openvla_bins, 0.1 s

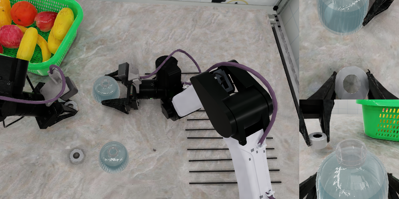R -120 -28 768, -100 0 7, 3 -90 44, 79. L -215 22 722, 56 9 82, 50 75 -43, 33. Camera 708, 9 -45 -89

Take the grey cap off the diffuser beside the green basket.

128 128 128 128 128 128 107 128 129 130 129 128 127 0
